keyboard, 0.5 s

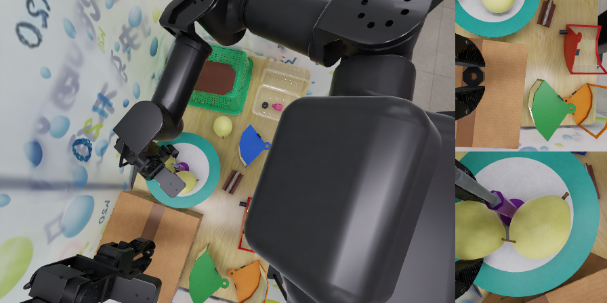R -208 782 82, 0 100 0, -70 0 -71, 75. L -205 638 -160, 20 98 -5, -23 0 -97, 25. Camera 973, 0 99 16, 100 0 0

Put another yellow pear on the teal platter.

R> a1 f13 w2 x7 L> x25
